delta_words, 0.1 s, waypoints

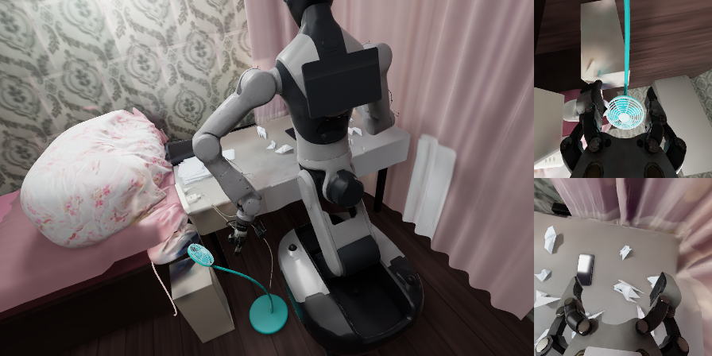R 216 682 1595, -37 59 72, 88 -2 47, 121. L -298 1022 792, -43 85 -30, 32 -17 -93, 69. Camera 915, -9 62 78, 99 14 0

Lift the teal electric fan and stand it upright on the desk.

L left 4 down 3 near 4 tipaway 0 close 5
